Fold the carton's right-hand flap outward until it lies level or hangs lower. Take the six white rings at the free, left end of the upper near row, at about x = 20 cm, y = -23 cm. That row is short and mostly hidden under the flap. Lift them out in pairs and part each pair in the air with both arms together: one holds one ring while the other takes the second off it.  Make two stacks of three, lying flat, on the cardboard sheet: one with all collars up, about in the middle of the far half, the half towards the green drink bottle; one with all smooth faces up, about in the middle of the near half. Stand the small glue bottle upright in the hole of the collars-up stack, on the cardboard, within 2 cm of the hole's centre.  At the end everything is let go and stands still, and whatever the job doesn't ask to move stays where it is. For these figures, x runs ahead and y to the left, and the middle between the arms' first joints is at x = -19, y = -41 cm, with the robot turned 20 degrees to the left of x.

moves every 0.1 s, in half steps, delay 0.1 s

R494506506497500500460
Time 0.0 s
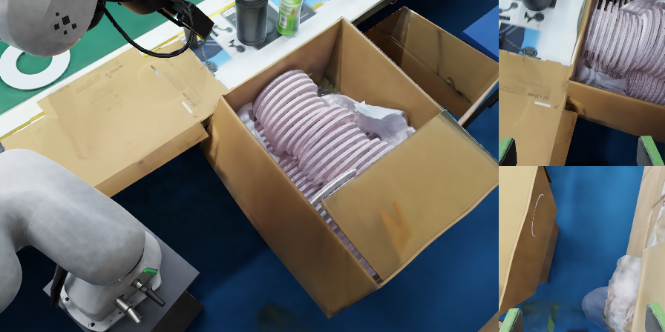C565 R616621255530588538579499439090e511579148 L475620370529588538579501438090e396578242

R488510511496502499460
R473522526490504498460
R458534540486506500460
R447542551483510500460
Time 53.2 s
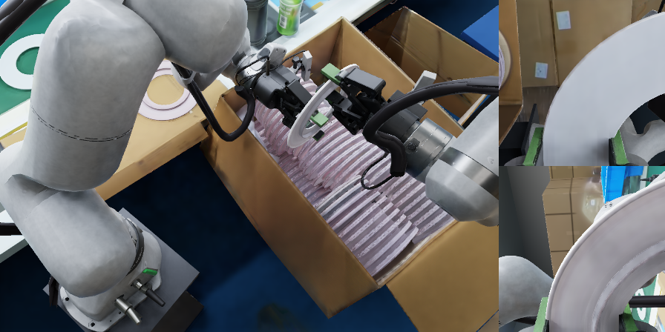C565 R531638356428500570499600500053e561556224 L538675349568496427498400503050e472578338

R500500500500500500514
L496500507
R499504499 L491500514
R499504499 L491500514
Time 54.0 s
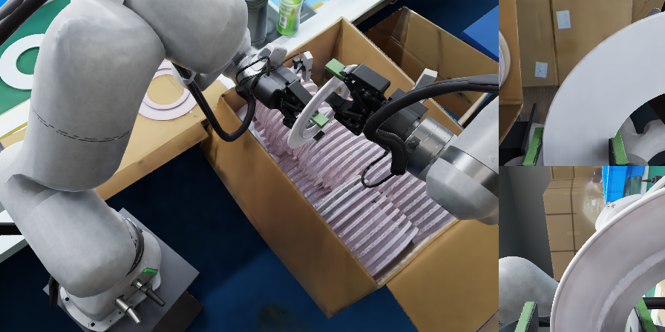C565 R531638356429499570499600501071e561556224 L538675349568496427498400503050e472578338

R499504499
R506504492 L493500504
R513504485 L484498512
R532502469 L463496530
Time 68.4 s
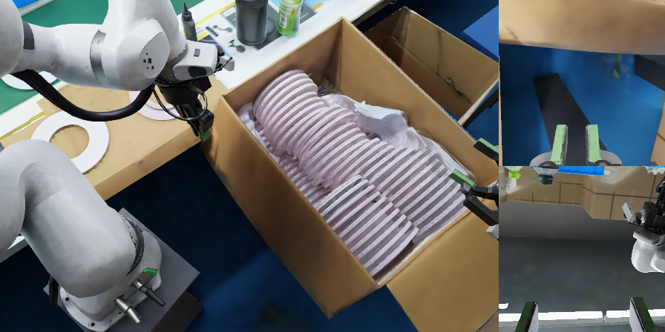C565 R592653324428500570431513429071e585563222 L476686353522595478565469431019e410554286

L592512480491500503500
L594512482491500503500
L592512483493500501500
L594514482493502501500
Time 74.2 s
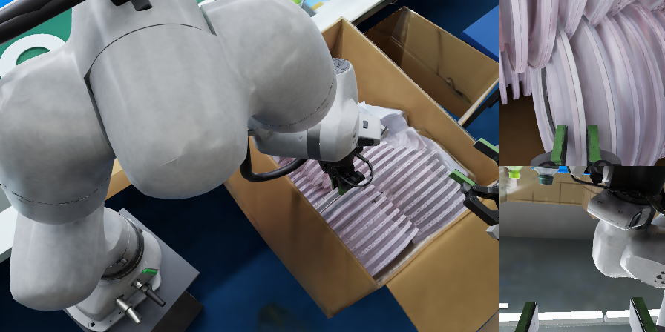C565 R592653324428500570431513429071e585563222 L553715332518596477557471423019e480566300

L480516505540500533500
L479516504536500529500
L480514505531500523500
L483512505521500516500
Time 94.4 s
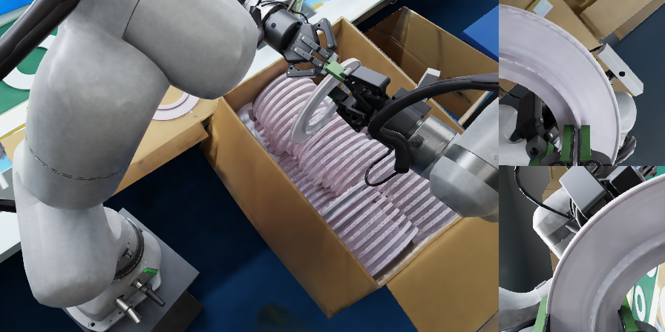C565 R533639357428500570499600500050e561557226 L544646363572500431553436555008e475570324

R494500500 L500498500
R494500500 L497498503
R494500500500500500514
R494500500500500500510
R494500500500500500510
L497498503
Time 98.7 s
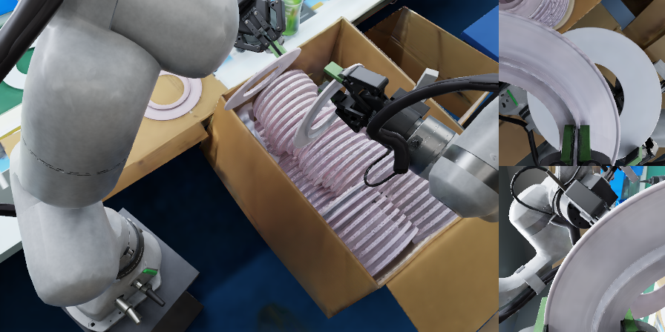C565 R532639357428500569499600500049e561557226 L515653380559541431574439527007e468567326

L430510528546508522493
L430510528545508521493
L430512526545508521493
L433520520541508516493
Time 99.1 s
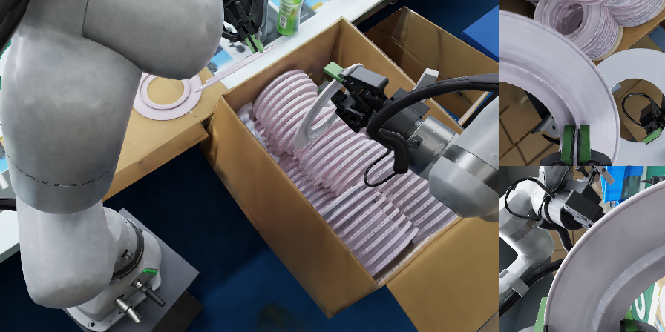C565 R532639357428500569499600500049e561557226 L502656387546565440585448509007e464563321

L436530514538508513493
L440544510534506512493e430462462
L442556506532506510493e433466468
L449556502530506508493
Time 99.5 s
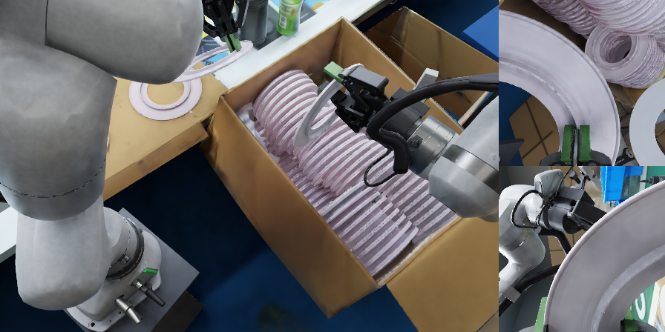C565 R532639357428500569499600500049e561557226 L492662391536579450590457498007e461560316

L450556501530508508493
L450558503528508509493
L453556503527508508493
L455558505527508508493e442480483
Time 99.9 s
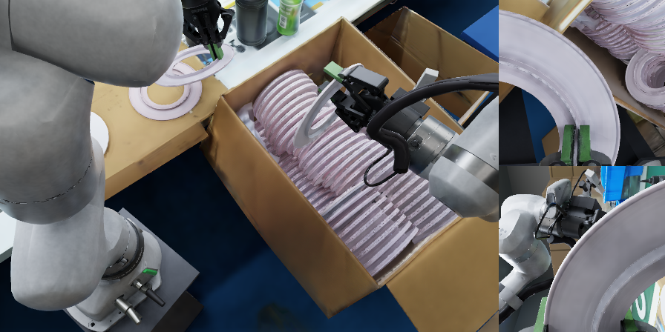C565 R532639357428500569499600500049e561557226 L482671394525589461594468489007e457558314

L453558506527508508493e444480485
L453558506528508506493
L456558506528508506493
L456560506528508506493
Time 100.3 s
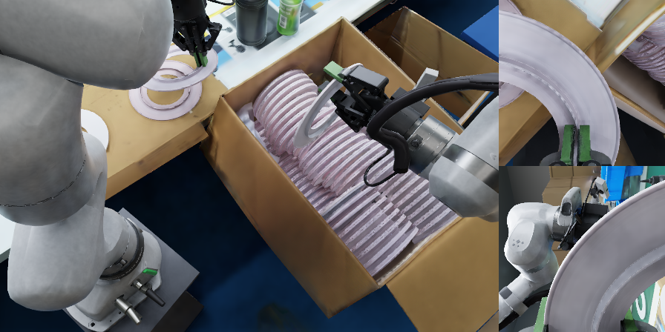C565 R532639357428499569499600500049e561557226 L472680398515595473596480481007e455557313

L456562506528510506493
L456562506527510508493
L456558506525508509493
L466546505521508507493
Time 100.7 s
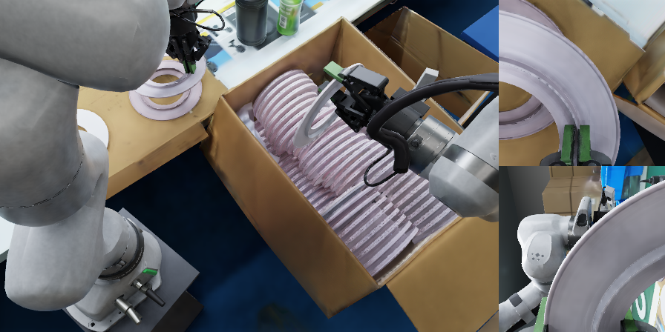C565 R532639357428500569499600500049e561557226 L464689400508599486596489476007e455556312

L476546504518506507493
L484544504515506507493
L487544504514504506493
L489540505513502504493
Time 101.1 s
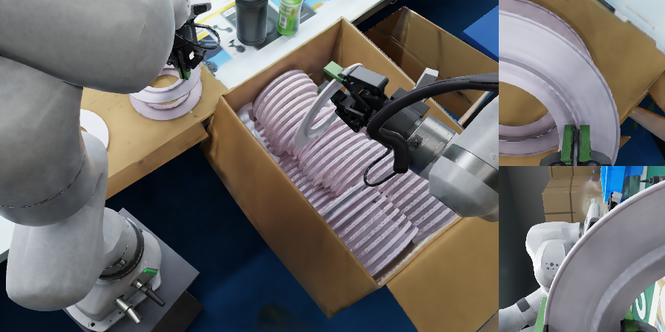C565 R532639357428499569499600500049e561557226 L460696401503600493596495471007e457557312

L489536505511500503493
L490526504508500503493
L493522504508498503493
L496522504508498500493
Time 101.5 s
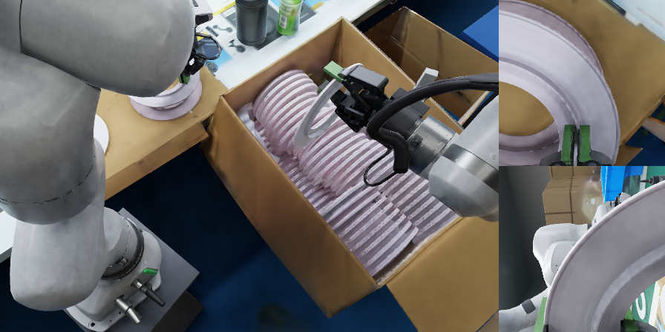C565 R532639357428499569499600500049e561557226 L459699401500600496595498470007e460559313

L499524504508498500493
L496526501508500500493
L494520503508500500493
L494514503507500499493
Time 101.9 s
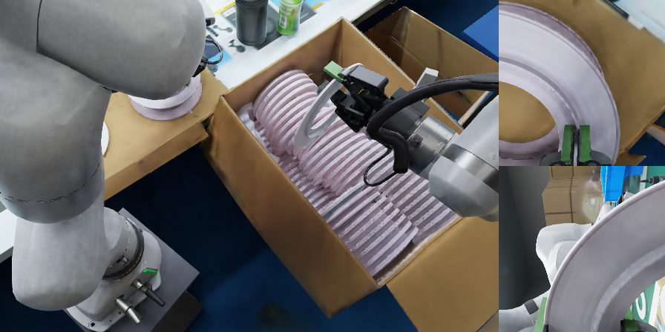C565 R532639357428499569499600500049e561557226 L459702401499600497595500470007e462560314

L496508501506498497493
L496506501506498497493
L497504503506498497493
L499504501506498497493
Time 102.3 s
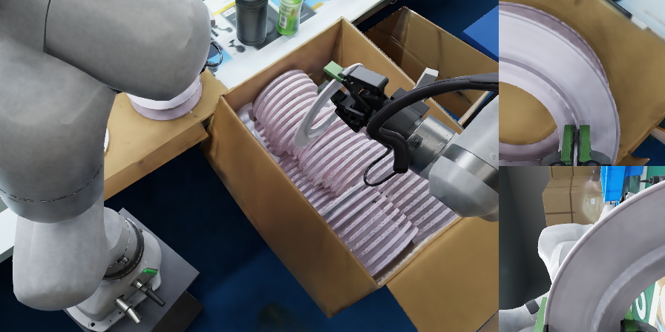C565 R532639357428499569499600500049e561557226 L459702401499600498595501470007e463560315

L497506500
L497504497
hold
hold
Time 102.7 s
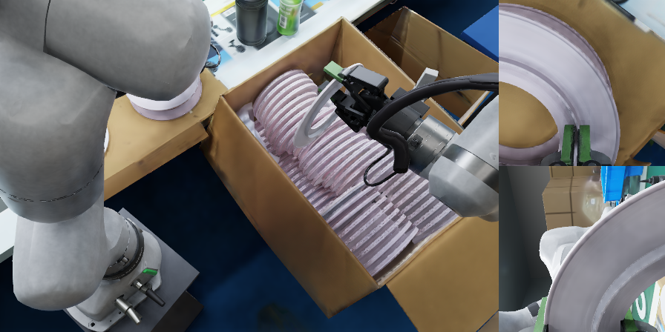C565 R532639357428499569499600500049e561557226 L458703401500600500596500471007e463560314

hold
L506498500
L503500500
hold
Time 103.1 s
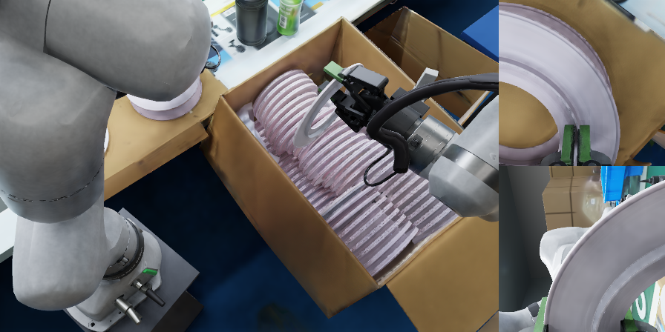C565 R532639357428499569499600500049e561557226 L459703401500600500595500470007e463560314

hold
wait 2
L499508501
L497518503
L496534501
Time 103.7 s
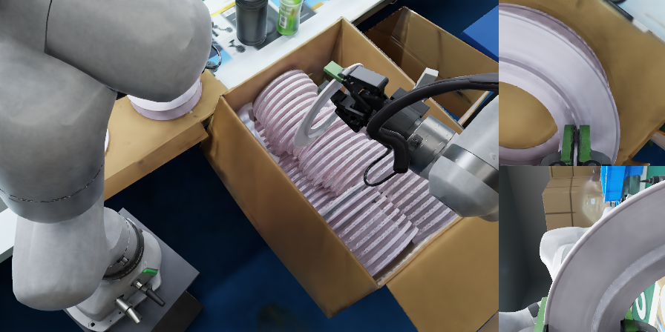C565 R532639357428499569499600500049e561557226 L459703401500600500596500471007e464561315

L494548503
L490546504
L491540506
L496526510
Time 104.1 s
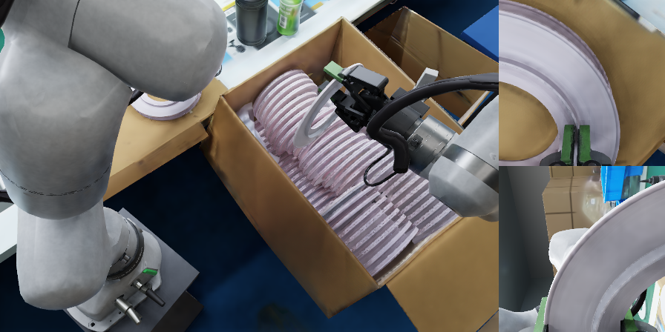C565 R532639357428499569499600500049e561557226 L458709400500600500596500471007e467563317

L501514513
L504506513
L504502510
L504502507
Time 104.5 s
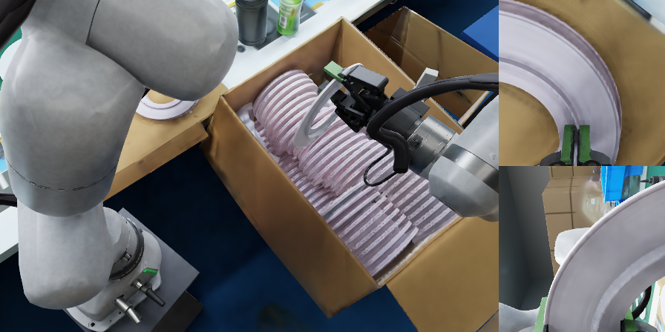C565 R532639357428499569499600500049e561557226 L458712401499600501596501471007e470565319

L504502507
L504502507
L503502506
L501502504499500499517
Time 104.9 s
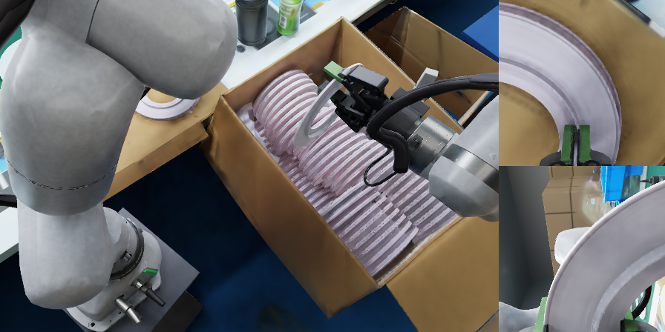C565 R532639357428499569499600500049e561557226 L458712401499600501596501470007e469565320

L500502500499500499517
L501502499499500499517
L500500497499500499505
hold
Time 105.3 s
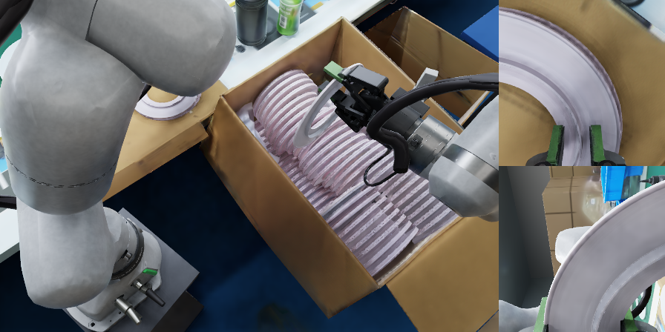C565 R532639357428499569499600500049e561557226 L458712402500600501596500470024e469565320

hold
hold
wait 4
L501480499
L501460499
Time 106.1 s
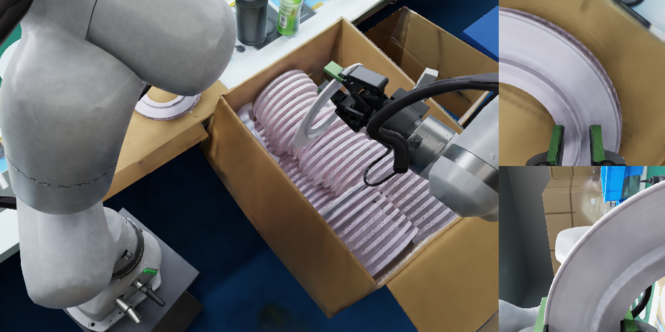C565 R532639357428499569499600500049e561557226 L458712402500600500596500470024e469565320

L511428492497502494540
L526398486495504489540
L553392471486504474540
L576398457481506460530
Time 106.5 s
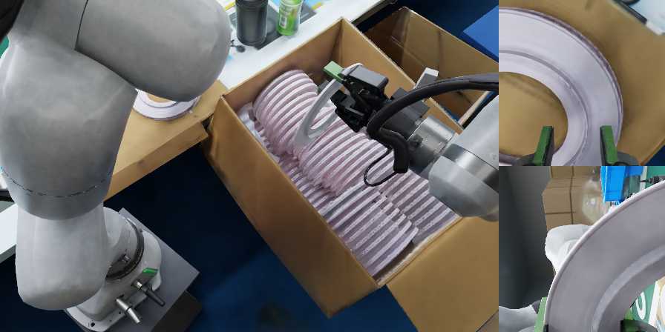C565 R532639357428499569499600500049e561557226 L458704402500600498595500468046e466562316

L587410449475508451516e324442481
L587414449474508450500e335456490
L586412453475508449500
L583408459477510450500
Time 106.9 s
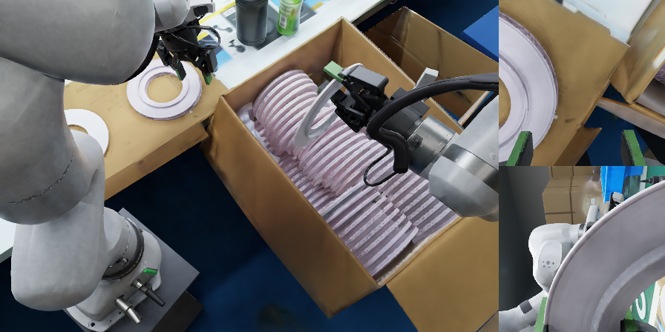C565 R532639357428499569499600500049e561557226 L469693396520597485591476466070e450555313

L580408459477512450500
L581410460477510450500
L583416462477510453500
L578420463477510456500
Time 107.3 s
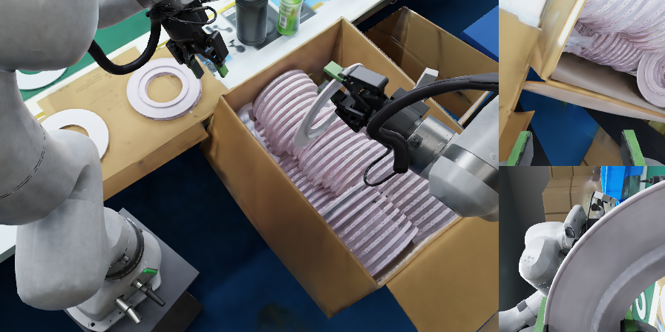C565 R532639357428499569499600500049e561557226 L481680389542586470579449467070e441554313

L577436462478510457500
L573454463478510460500
L569488462477512464500e600530534
L566514462475512466500
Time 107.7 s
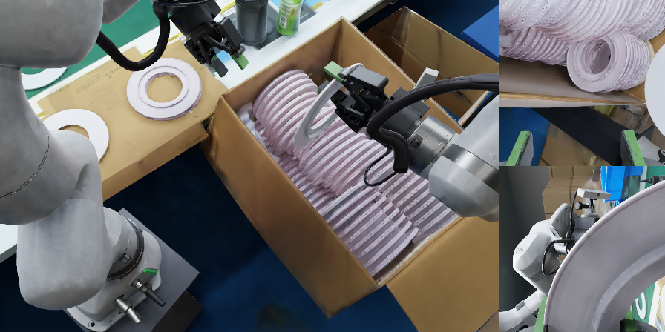C565 R532639357428499569499600500049e561557226 L495668382562566457560426470070e443554314

L564536460475514468500
L564548460475514471500
L564548460474514470500
L566542459472514468500
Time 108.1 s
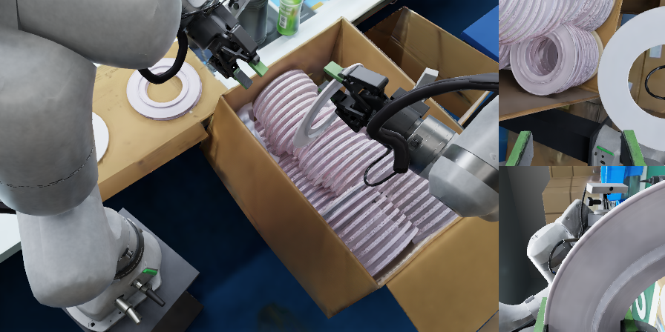C565 R532639357428499569499600500049e561557226 L507669375571545446539411477070e458561321

L563536459472514468500
L557530461474512470500
L542524471481510480500
L534522475482508484500
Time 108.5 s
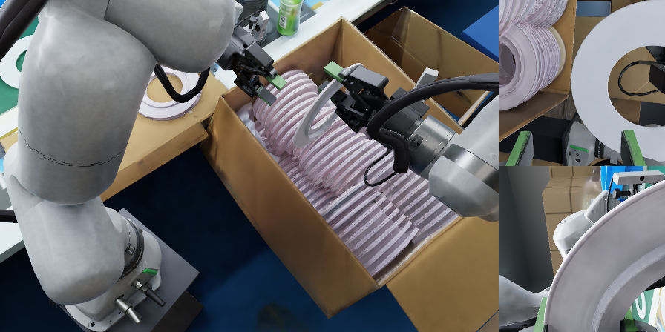C565 R532639357428500569499600500049e561557226 L517672368574523437519403487070e469570330

L529516478485508487500
L526512481485506487500e511532531
L522514482487506490500e508528528
L516512485487504493500
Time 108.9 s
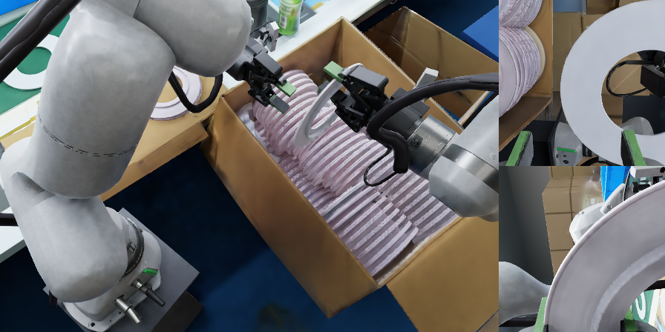C565 R532639357428500569499600500049e561557226 L523674365574511433508401492070e473576335

L507510487489504497500
L507512487490504498500
L509512486490504498500
L510514485490504498500
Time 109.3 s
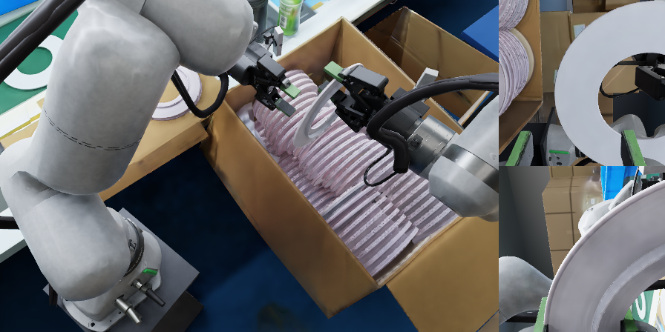C565 R532639357428500569499600500049e561557226 L526674364573504432502400495070e474579338

L512514483490504498500
L506514486492504500500
L502512490491504503500
L497512494494504506500
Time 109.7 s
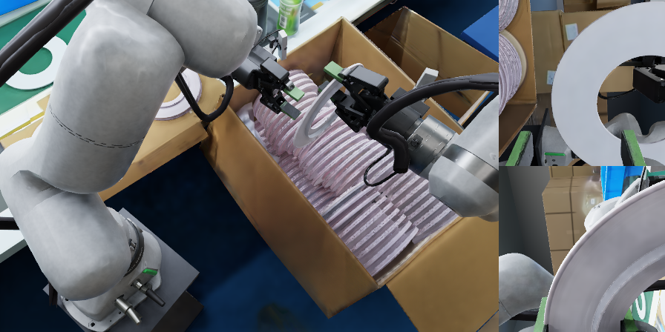C565 R532639357428500569499600500049e561557226 L528674362573500431498400497070e475581339

L496510496494502506500
L494510494496502507500
L494508491494502506500
L494508491494502506500
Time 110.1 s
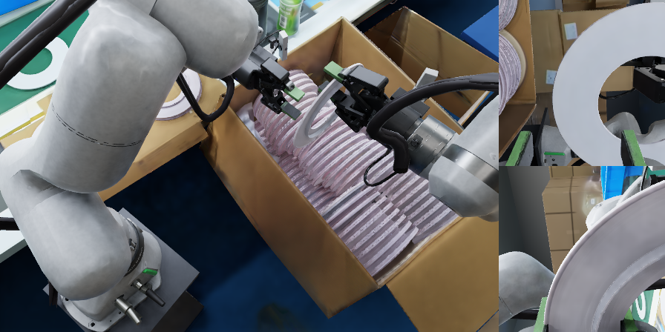C565 R532639357428500569499600500049e561557226 L528675362572500431497400498070e475582339

L496506493496502507500
L494504494497502506500
L496500496
L496498496
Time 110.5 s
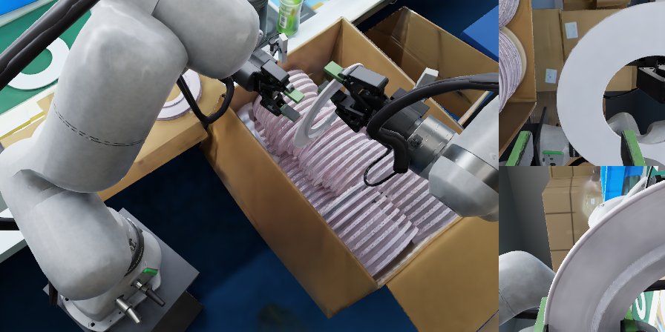C565 R532639357428500569499600500049e561557226 L528676362572499431499400499070e476583340

L496498496
L496498496
L497498497
hold
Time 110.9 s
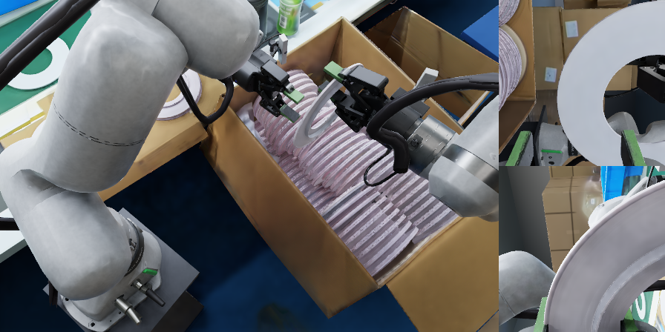C565 R532639357428500569499600500049e561557226 L527676362572500431500400500070e476583340

hold
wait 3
L509498494500500500500
L516498488499502499500
L533500471497504497500
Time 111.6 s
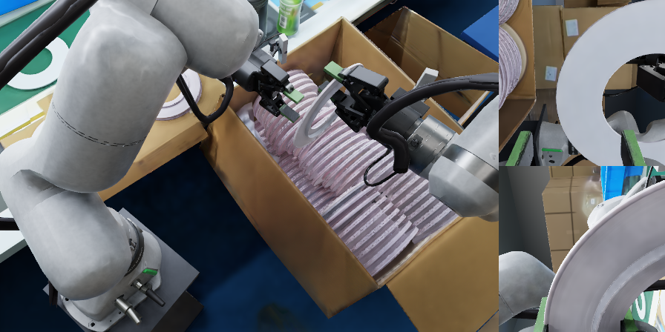C565 R532639357428500569499600500049e561557226 L527676361572500430500400500070e476582340

L550500457494506494500
L560500447494506494500
L566502447494506494500
L563500456
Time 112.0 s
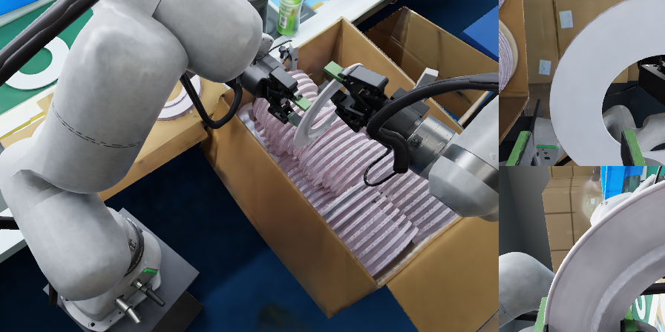C565 R532639357428500569499600500049e561557226 L532675355568497427498400502070e477582338

L557500464
L544498477497494500500
L534498486497492500500
L524496493497490500500
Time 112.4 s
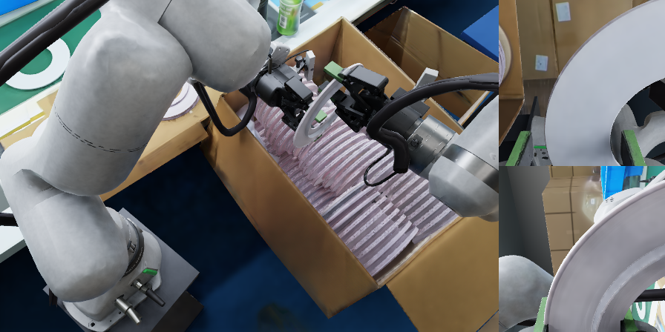C565 R532639357428500569499600500049e561557226 L539675349565496424497400503070e479582336

L518498499496490499500
L517498500496490499500
L517498500496490499500e494494500
L517498500496490499500e494494500
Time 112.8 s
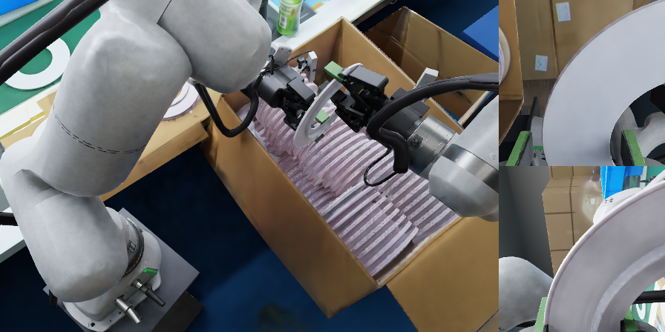C565 R532639357428500569499600500049e561557226 L539675349565496424497400503070e479582335

L516498502497490497500
L510498502499490499460
L506498503499494499460
L503498503499496499460
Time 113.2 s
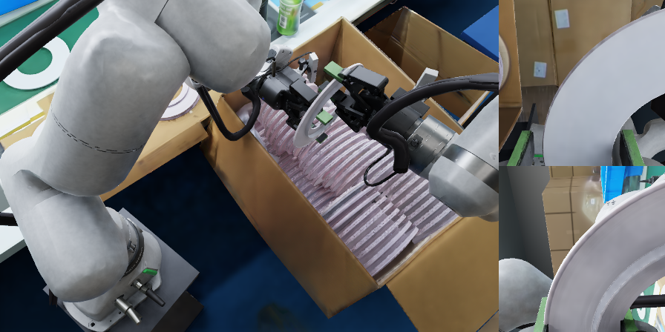C565 R532639357428500569499600500049e561557226 L541675348567495426497400503059e479582335

L500498503500498500460
L501498501500500500460
L501498501500500500460
hold
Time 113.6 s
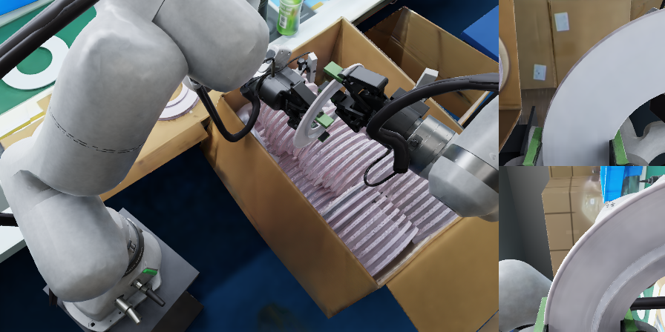C565 R532639357428500569499600500049e561557226 L541675348568495427497400504050e479581335

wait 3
R500498500500502500522
R500498500500500500522
R500500500500500500522
R500500500500500500514
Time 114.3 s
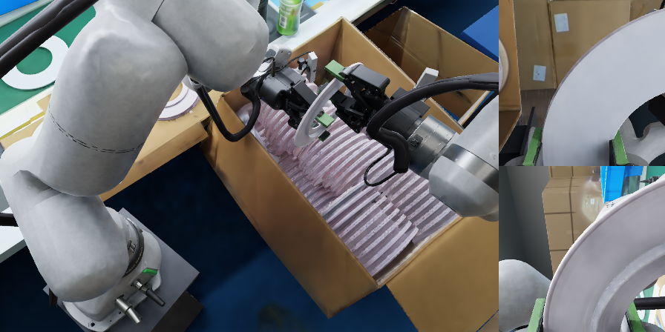C565 R532639357428500569499600500064e561557226 L541675349568495427496400504050e479581335

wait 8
R507500493 L489502508
R513500487 L480500517
R535500467 L456498532501500501490
R552500447 L433496543504502504490
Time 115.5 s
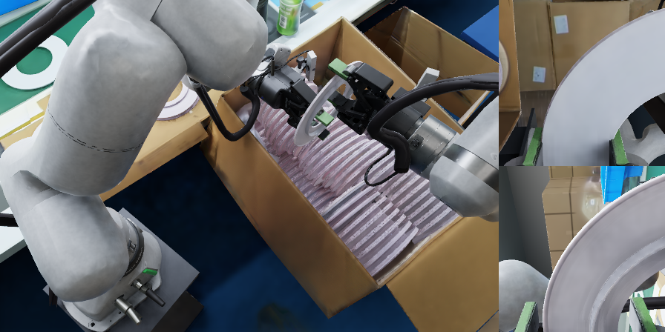C565 R534639357428500570499600500071e562557225 L540675350570495428497400504050e478581336

R559500435 L421492545506504506490
R561502433496500504500 L410488537510504510490
R555502436491498508500 L405484525514504514490
R548502440487498510500 L405482514515504516490
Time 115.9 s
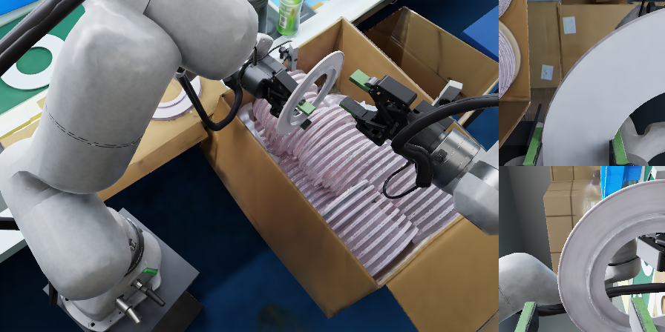C565 R542639351429499571499600500071e562556223 L530675357570500429501400501050e475580338

R542504451481496515500 L401482504518502519490
R539506460477496522500 L401484498521500522490
R535508467474496525500 L403484494522500520490e434428455
R534510469473496526500 L403482491524500522490e429428449
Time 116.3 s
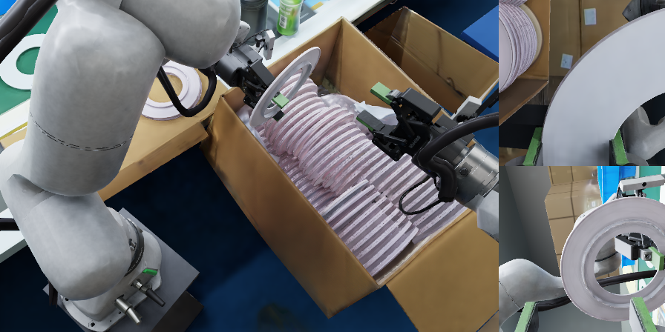C565 R549640345429500571492599492071e563555220 L516674361570513430511401493050e469574336

R536512471473496526500 L403480491522500523490
R537512472473496526500 L403480494521500522490
R539514474474496528500 L402480497521498522490
R539516474473498529500 L402480497519498523490
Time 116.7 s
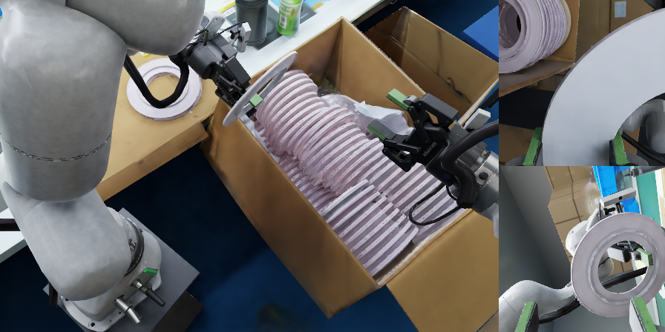C565 R555641342429500571481596480071e564555219 L502673362568528433522404483050e459565330

R537518475473496529500 L407482496519500523490
R539522477473496529500 L408480497519500523490
R540522478473496529500 L407478498521500522490
R539522479473496529500 L410478498521498522490
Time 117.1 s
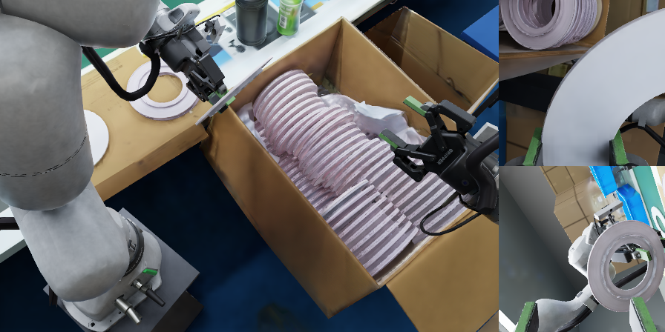C565 R561642338430501571468589467071e566556219 L485673363564544437536411473050e447558322

R540522481473496529500 L408476500521498522490
R541520482473496529500 L409474501522498520490
R540520484473496529500 L412474501521498519490
R543520484473494529500 L412474504521498519490
